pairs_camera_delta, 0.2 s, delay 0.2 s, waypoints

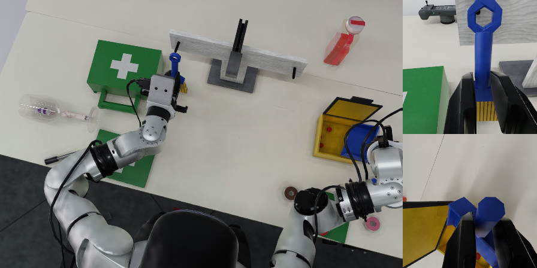R 393 21 849, 36 -22 91, 19 97 16, 14. L -63 -132 878, 25 -83 49, 96 25 -7, 14. Camera 940, 0 -26 -97

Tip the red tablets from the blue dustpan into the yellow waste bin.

R: position x=+0 y=-1 z=-1 rotation rx=+0.7 ry=-0.4 rz=-0.1 grip=-14 | L: position x=-2 y=-4 z=-4 rotation rx=+0.6 ry=-0.1 rz=-0.3 grip=-14
